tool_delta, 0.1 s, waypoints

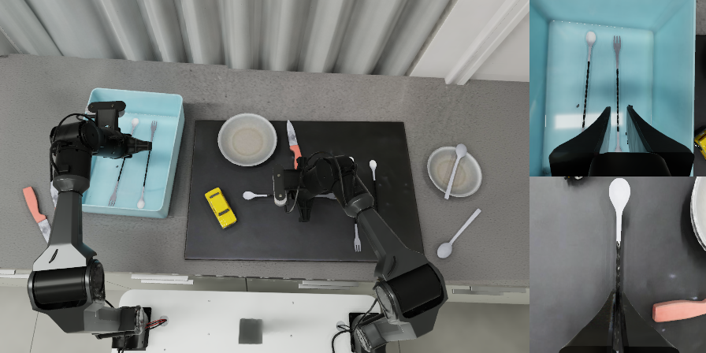R 100 872 305, -29 95 9, -1 -10 100, 4. L -295 799 393, 12 93 36, 99 -11 -4, 15. Camera 921, 3 93 38, 100 -3 0

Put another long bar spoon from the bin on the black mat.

R510501484495503499496 L500500500500500501502
